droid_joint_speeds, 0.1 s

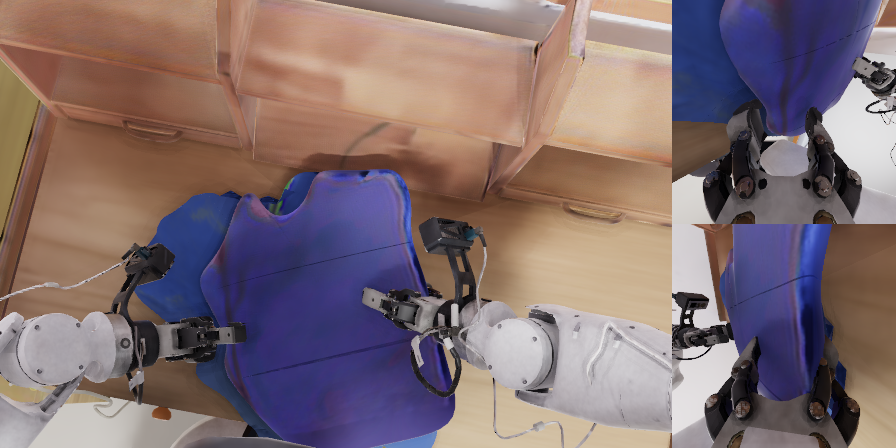R joints -162 56 117 -108 57 -11 -8, 346 -59 81, 23 70 -68, 18 -72 -67, 64. L joints 108 -51 -80 -118 1 16 -50, 258 139 79, 25 -71 -66, 18 -64 75, 54. Camera 215 -17 1165, 19 4 -98, 18 -98 0

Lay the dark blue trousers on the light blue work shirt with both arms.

[-0.03, 0.01, -0.01, 0.00, -0.03, -0.01, -0.05, 0.55, 0.06, -0.08, -0.02, 0.05, 0.10, -0.13, 0.01, 0.59]
